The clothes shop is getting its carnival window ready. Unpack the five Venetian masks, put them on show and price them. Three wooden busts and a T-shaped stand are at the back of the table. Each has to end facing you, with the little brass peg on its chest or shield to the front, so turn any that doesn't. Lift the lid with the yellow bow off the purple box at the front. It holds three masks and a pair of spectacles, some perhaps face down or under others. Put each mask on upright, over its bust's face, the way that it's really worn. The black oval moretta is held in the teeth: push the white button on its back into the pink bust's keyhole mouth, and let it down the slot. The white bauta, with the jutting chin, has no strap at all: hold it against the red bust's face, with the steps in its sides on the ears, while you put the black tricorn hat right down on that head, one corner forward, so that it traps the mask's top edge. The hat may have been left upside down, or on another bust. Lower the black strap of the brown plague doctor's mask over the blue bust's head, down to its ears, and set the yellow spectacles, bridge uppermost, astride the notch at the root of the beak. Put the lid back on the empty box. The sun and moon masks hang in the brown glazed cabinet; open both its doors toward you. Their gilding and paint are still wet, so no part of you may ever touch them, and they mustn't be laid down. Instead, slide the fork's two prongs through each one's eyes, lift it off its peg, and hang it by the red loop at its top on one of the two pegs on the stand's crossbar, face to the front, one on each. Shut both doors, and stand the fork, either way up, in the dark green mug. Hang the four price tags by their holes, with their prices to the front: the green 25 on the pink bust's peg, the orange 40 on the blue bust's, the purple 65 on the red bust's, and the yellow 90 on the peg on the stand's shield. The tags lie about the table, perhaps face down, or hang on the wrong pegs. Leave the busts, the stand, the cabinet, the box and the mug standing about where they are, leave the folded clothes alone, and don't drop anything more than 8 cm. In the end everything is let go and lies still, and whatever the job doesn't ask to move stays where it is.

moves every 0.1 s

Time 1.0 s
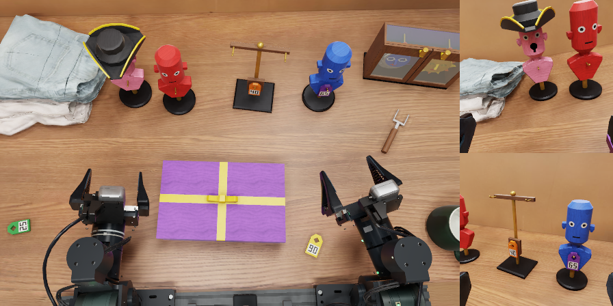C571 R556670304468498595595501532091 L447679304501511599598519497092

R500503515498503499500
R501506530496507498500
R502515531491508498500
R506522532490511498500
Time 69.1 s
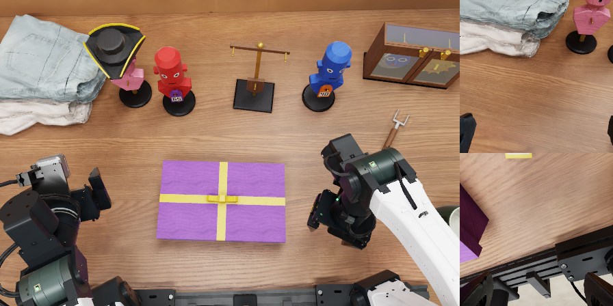C571 R551693273488596476590500456061 L429674301484557580598499521092

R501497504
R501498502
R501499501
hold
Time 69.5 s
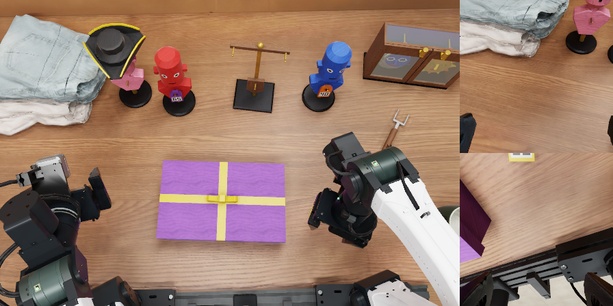C571 R551693274488597477590501457061 L429674301484557580598499521092

hold
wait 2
R502506513
R505513526499500499500
R507518536
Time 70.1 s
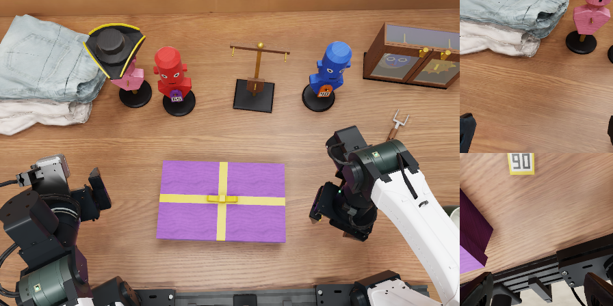C571 R552694279488596476589500455061 L429674301484557580598499521092

R508520539
R506514529
R505512522
R503512519
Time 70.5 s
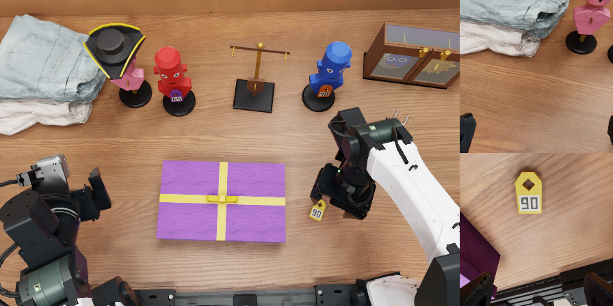C571 R555698288489596476590500456061 L429674301484557580598499521092

R501518513
R498522507499498500500
R498522500498498500500
R499521494496498499500
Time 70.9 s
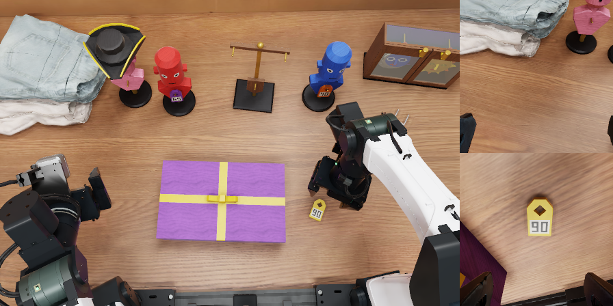C571 R554702293488597479590501457061 L429674301484557580598499521092

R499520491495499499500
R499520491496499499500
R499520491496499500500
R498519490496500500500
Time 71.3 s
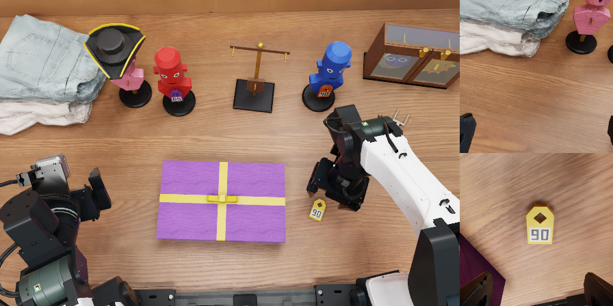C571 R554706293488597479590502457061 L429674301484557580598499521092

R498519490496500500500
R497519490496500500500
R497516489496500500500
R497513489496500500500
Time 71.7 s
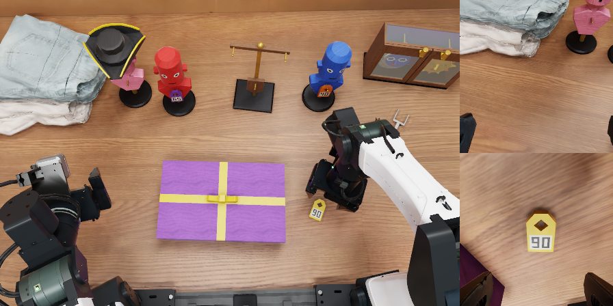C571 R554708293488597480590502457061 L429674301484557580598499521092

R497511490496500500500
R497510490496500500500
R497510490496500500500
R497510490496500500500
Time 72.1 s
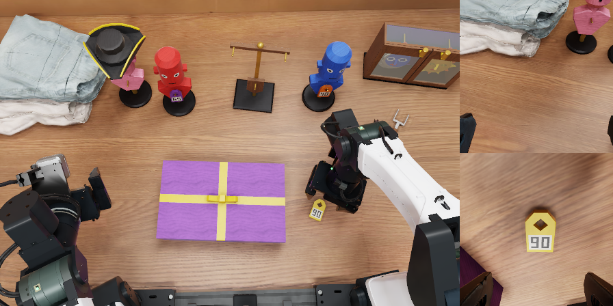C571 R554709292489597479590501457061 L429674301484557580598499521092

R498508492496500500500
R499505495
R499503498
hold
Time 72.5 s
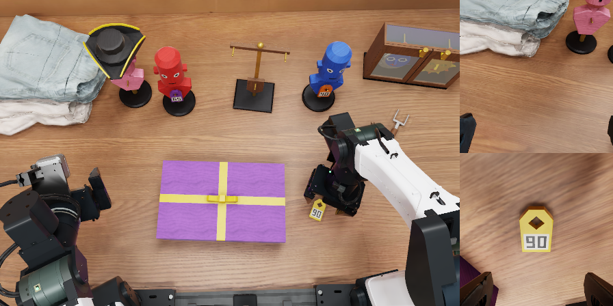C571 R554711291489597476590500457061 L429674301484557580598499521092

hold
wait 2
R499505499
R498510498
R498514496
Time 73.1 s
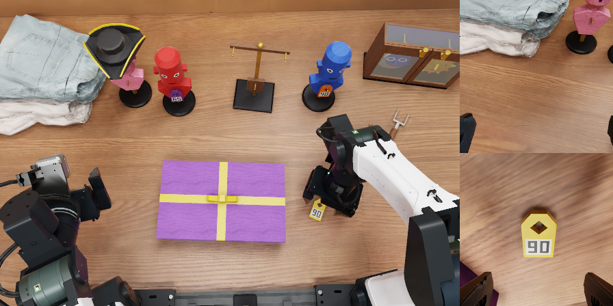C571 R553713291489597477590500457061 L429674301484557580598499521092

R498515495
R498514495
R499511496
R499509497
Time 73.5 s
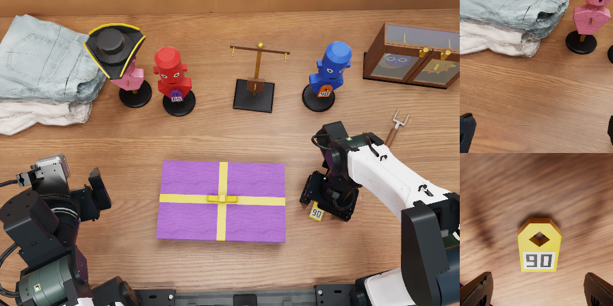C571 R553718289489596476591500458061 L429674301484557580598499521092

R499505499
R499505498
R499506499
R499508498
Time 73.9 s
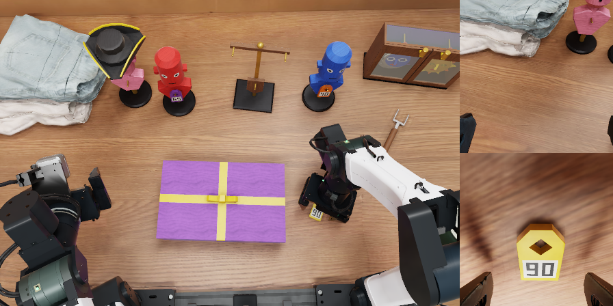C571 R552720289489597476590500457061 L429674301484557580598499521092

R500507498
R500504498
hold
hold
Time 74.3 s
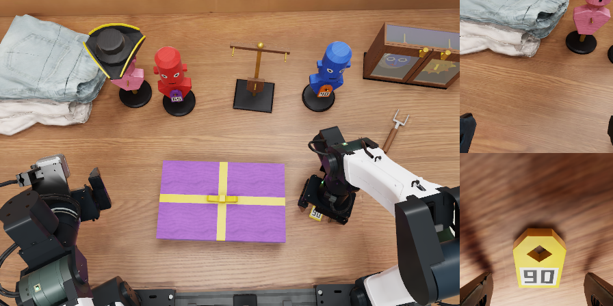C571 R552722288489596476590500457061 L429674301484557580598499521092

hold
R500500500501500500495
R500500500501500500495
R500500500501500500490
R500499501501500500490
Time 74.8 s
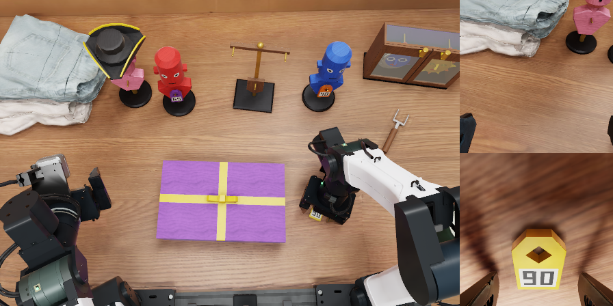C571 R552722288489596476590500457054 L429674301484557580598499521092

R500499501501500500490
R500499501501500500490
R500499501501500500490
R500499501501500500490
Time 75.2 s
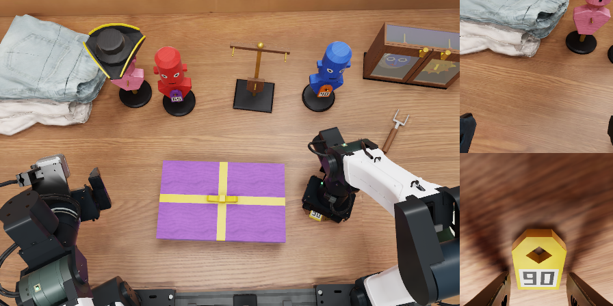C571 R552722288489596476590500457036 L429674301484557580598499521092

R500499501501500500490
R500499501501500500490
R500499501500500500490
R500499501500500500490
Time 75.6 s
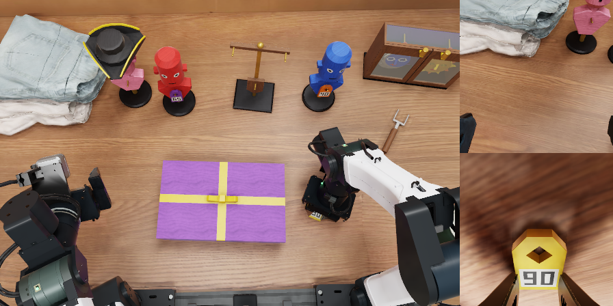C571 R552722288489597477590500457027 L429674301484557580598499521092

R500499501500500500490
R500499502500500500495
R500499502500500500495
R500499502501500500495
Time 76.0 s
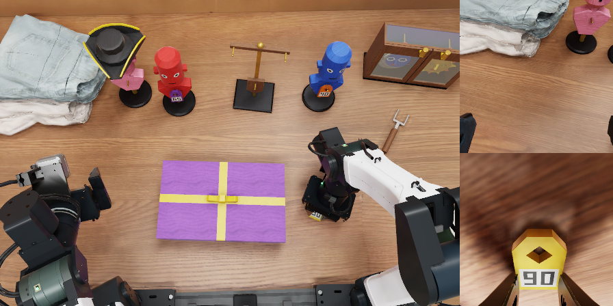C571 R552722288489597477590500457027 L429674301484557580598499521092

R500499503501500500505
hold
hold
R500499502
R500499502
R500499502
R500499502
R500499502
R499499502
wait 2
R500480507503499500500
R500461513506499499500
R497454519510497497500
R495459521513495495500
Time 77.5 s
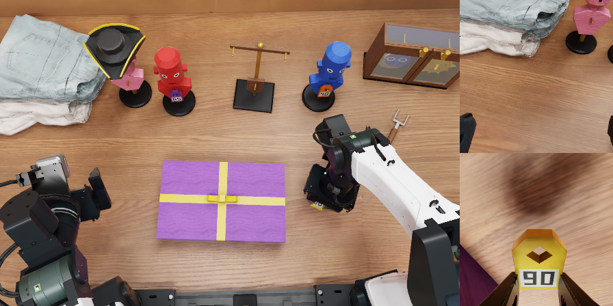C571 R551710294489598485591504459027 L429674301484557580598499521092

R493466519514494492500
R492468520515493491500
R491469523516493490500
R492470525517493489500
